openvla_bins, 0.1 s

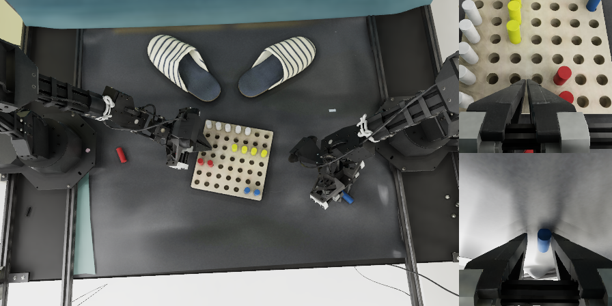R 292 107 859, 36 55 75, 70 -70 17, 24. L -58 -14 863, 73 29 62, -19 96 -22, 0. Camera 875, 0 -22 -98

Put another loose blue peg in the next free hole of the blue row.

128 128 128 128 128 128 91 128 128 128 128 128 128 0
